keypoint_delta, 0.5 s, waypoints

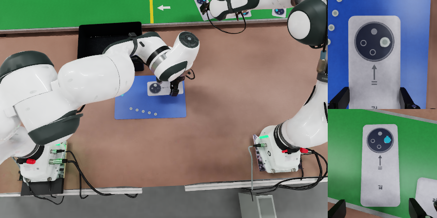R 246 929 837, -12 94 31, 95 2 32, 90. L 36 953 417, -13 99 -3, -6 3 100, 73. Camera 1029, 0 95 31, 100 0 0

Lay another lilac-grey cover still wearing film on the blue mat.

R496501513502499506502497505 L493470497497497493494501519
